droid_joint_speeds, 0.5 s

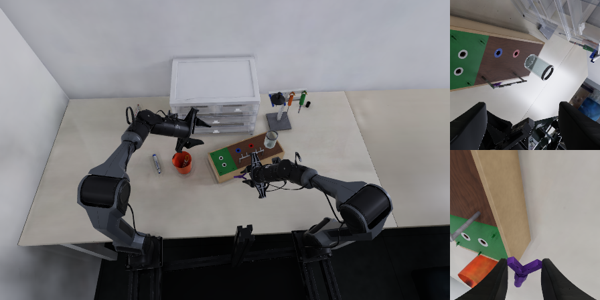R joints 26 82 -33 53 21 60, 230 -75 106, 30 52 -80, -88 -17 -44, 27. L joints -14 95 -68 -58 58 -22, 346 75 232, 20 -76 -61, 57 -42 71, 60. Camera -159 30 990, 50 -3 -87, -5 -100 1

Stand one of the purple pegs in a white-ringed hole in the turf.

[0.17, -0.08, 0.01, 0.07, -0.32, -0.59, 0.77, 0.00, 0.00, 0.00, 0.00, 0.00, 0.00, 0.39]
